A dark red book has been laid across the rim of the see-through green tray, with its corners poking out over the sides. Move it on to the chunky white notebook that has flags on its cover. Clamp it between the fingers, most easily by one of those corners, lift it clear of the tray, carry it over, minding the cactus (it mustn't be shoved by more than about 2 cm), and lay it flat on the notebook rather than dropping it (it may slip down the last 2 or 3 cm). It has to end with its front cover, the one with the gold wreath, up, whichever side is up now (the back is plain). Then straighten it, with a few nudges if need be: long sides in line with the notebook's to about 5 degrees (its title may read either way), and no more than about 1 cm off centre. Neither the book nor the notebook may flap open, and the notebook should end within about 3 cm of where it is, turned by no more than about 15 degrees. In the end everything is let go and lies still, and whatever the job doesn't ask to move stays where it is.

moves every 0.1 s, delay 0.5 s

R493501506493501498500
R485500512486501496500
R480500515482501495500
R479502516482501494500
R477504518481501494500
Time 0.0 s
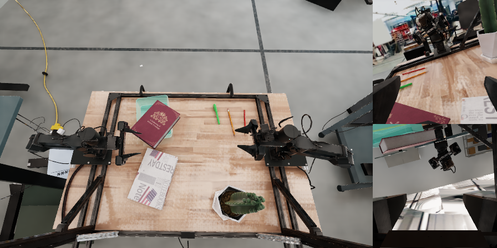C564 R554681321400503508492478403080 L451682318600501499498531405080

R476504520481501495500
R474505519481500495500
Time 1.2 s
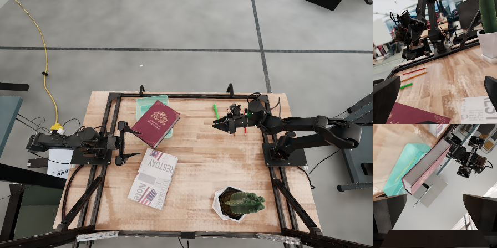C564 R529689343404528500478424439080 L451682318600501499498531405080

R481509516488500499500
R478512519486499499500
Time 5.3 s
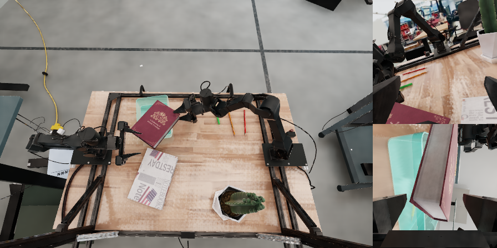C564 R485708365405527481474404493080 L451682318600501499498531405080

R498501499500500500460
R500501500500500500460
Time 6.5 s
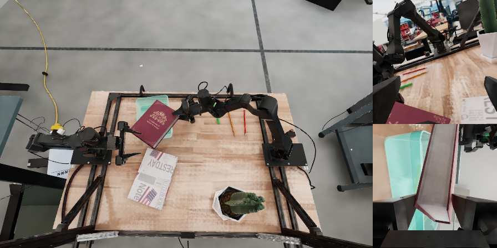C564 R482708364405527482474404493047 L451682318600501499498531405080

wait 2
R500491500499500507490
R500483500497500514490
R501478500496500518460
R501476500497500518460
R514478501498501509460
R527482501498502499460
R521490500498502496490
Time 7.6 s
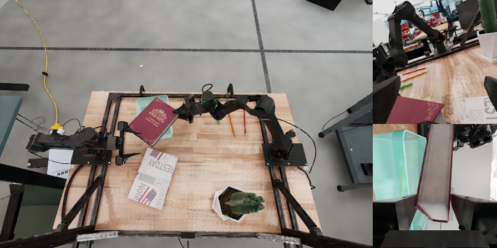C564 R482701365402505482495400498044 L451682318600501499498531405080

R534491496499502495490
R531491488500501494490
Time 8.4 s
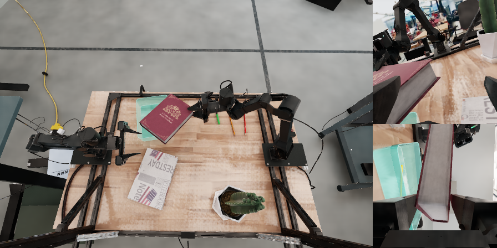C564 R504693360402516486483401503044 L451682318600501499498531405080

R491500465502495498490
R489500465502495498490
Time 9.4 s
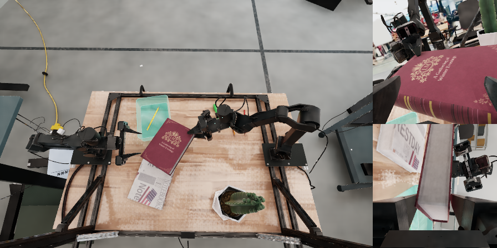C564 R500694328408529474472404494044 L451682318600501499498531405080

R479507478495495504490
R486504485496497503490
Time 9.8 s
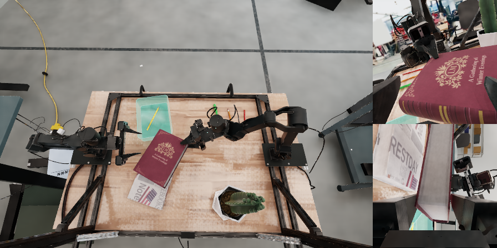C564 R492697316409525468475403498044 L451682318600501499498531405080

R488499490500496503490
R490499491500496503490
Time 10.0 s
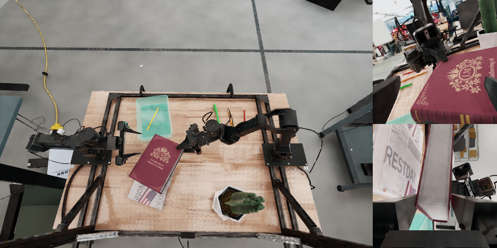C564 R487699312409521464477403501044 L451682318600501499498531405080

R492499493500497502490
R494498495500498502490
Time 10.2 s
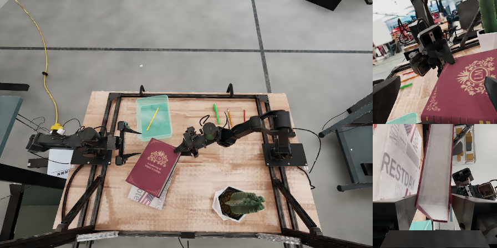C564 R485700310409519463478402502044 L451682318600501499498531405080

R496499497
R495495498505495503490
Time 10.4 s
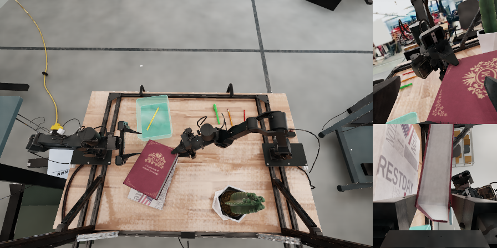C564 R482700307410517460480402502044 L451682318600501499498531405080

R493491499511492506490
R495493499509494504490
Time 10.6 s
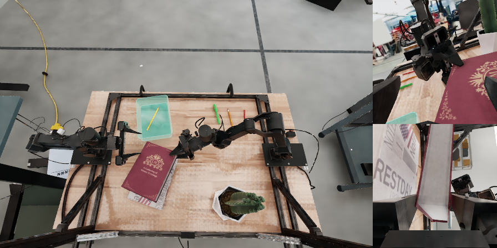C564 R481700306411516458481402502044 L451682318600501499498531405080

R499497500503498502490
R500498499
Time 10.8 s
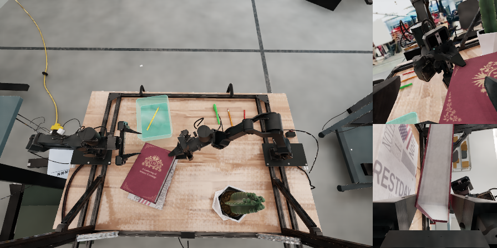C564 R480700306411516457482402502044 L451682318600501499498531405080

R500498500
hold
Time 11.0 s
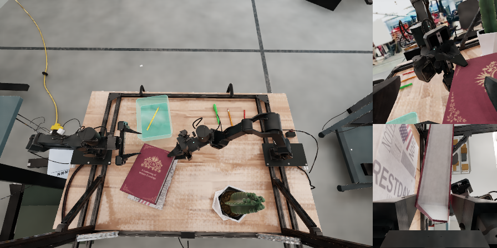C564 R479700305412516454484401497044 L451682318600501499498531405080

hold
R499507498504500494490
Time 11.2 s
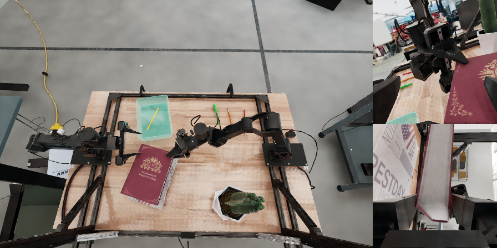C564 R478699305414516452487401490044 L451682318600501499498531405080

R498516497507501488490
R498517497507501489490
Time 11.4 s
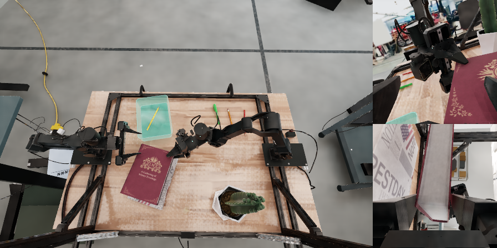C564 R478699305414516452487401491044 L451682318600501499498531405080

R499516498505500492490
R500513500502500496490
R500511500
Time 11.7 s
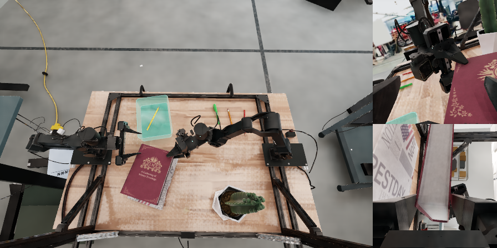C564 R478699305414517452485402491044 L451682318600501499498531405080

R498508498501500498514
R495506498503500496510
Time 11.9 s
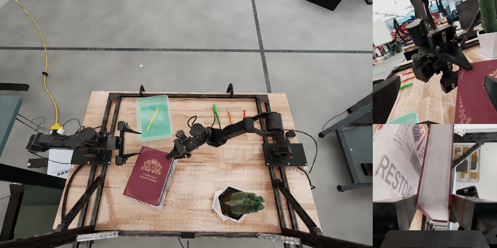C564 R478703304416528453476404485044 L451682318600501499498531405080

R495505497504500493520
R497503499504500492512
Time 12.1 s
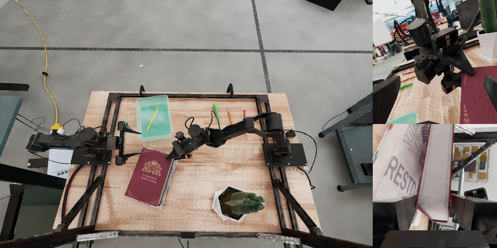C564 R478706304418533454471406482044 L451682318600501499498531405080

R497501499504500492517
R497501498504500493511
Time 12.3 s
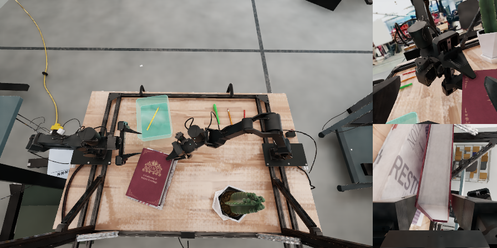C564 R477707304417533454472406483045 L451682318600501499498531405080

R498503499504500493511
R498503499504501494506
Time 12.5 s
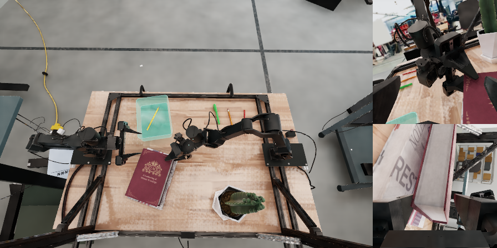C564 R477709303419537455468407481056 L451682318600501499498531405080

R501501500503500496500
R505501502502500497500
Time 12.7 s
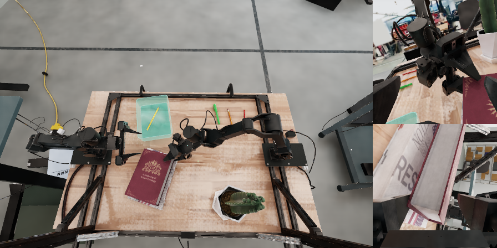C564 R476709303421543456463410478067 L451682318600501499498531405080

R507501504
R509503504501500497500
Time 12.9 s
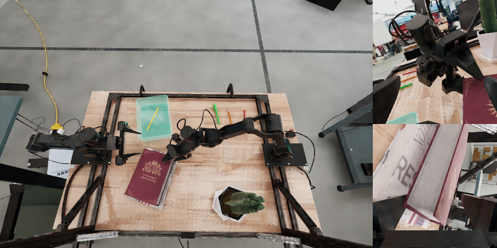C564 R475710302424549457457413475077 L451682318600501499498531405080

R510502505502500497500
R511503506502500496500
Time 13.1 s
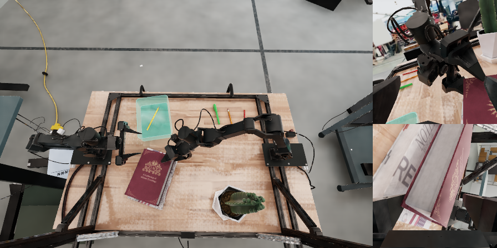C564 R475710302425552458455415474079 L451682318600501499498531405080

R511503506501500497500
R511502506
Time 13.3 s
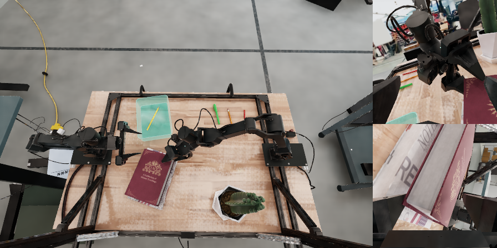C564 R476710303426554459454416473080 L451682318600501499498531405080

R515495507
R518488509
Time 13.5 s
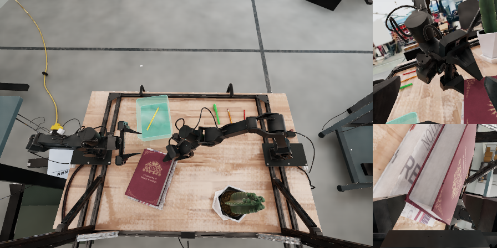C564 R478710304427555459452417472080 L451682318600501499498531405080

R516478509
R514472508
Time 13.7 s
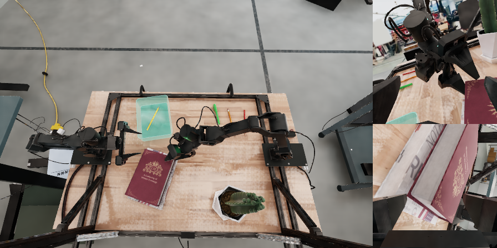C564 R480710305428557460450418471080 L451682318600501499498531405080

R511470505
R509471505501500499500
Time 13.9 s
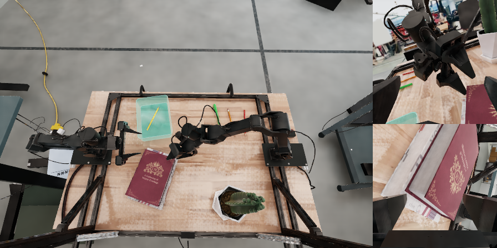C564 R483710306429558460450418471080 L451682318600501499498531405080

R505483502
R502495501
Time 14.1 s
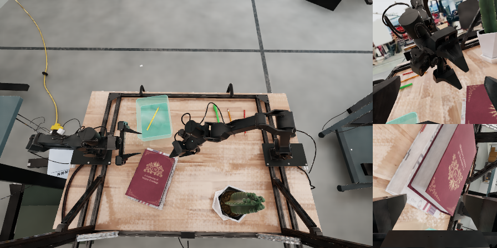C564 R486707308429558460450418471080 L451682318600501499498531405080

R500502500
R500503500
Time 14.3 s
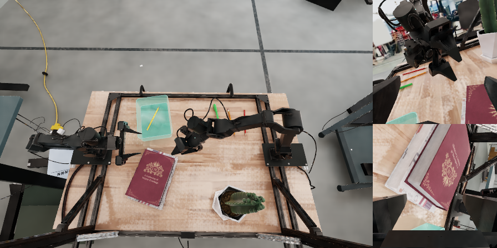C564 R488701309429558460450418472080 L451682318600501499498531405080

hold
hold
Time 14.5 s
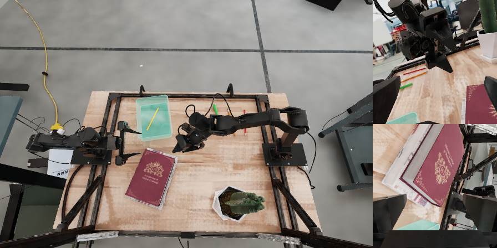C564 R489695310429558460450419471080 L451682318600501499498531405080

hold
hold
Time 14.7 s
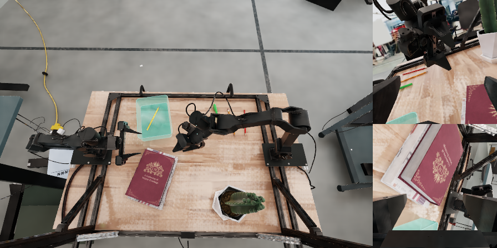C564 R490694310429558461449419471080 L451682318600501499498531405080

hold
hold
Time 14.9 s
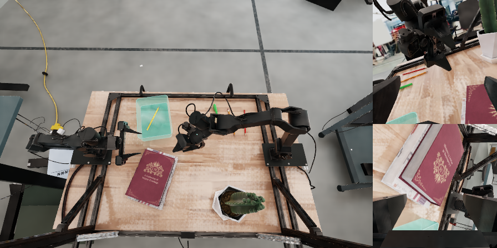C564 R490695310429559461449419471080 L451682318600501499498531405080

hold
hold
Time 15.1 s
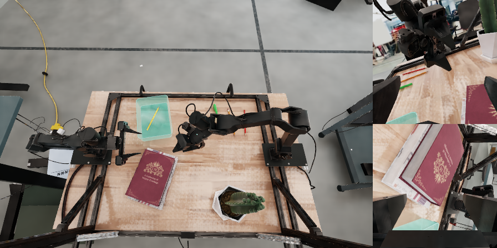C564 R490695310429559461449419471080 L451682318600501499498531405080

hold
hold
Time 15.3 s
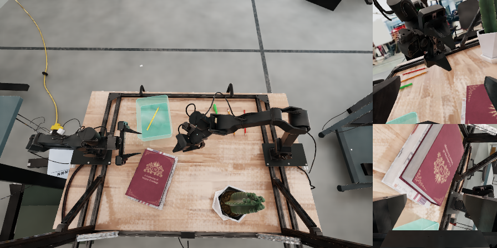C564 R490695310429559461449419471080 L451682318600501499498531405080

hold
hold
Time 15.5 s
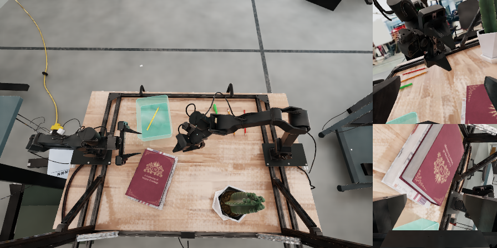C564 R490695310429559461449419471080 L451682318600501499498531405080

hold
hold
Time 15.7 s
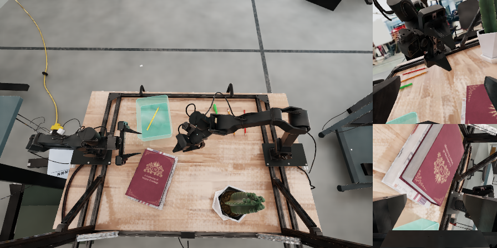C564 R490695310429559461449419471080 L451682318600501499498531405080

hold
hold
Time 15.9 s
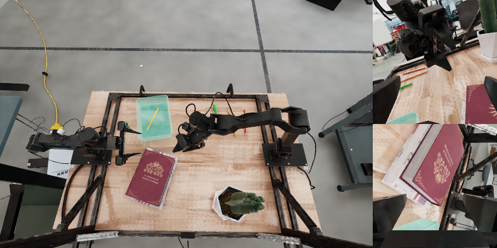C564 R490695310429559461449419471080 L451682318600501499498531405080

hold
